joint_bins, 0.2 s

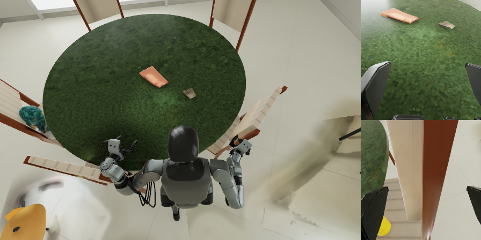R joints 23 -22 -14 -35 54 10 -30, 211 -334 61, 79 -51 -34, -60 -76 -24, 82. L joints 8 44 98 -45 -35 86 -82, 153 290 220, 91 -32 -28, -31 -95 7, 82. Camera -175 7 1029, 48 3 -88, 1 -100 -2

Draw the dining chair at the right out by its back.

119 125 127 137 129 129 129 255 128 128 128 128 128 128 128 255
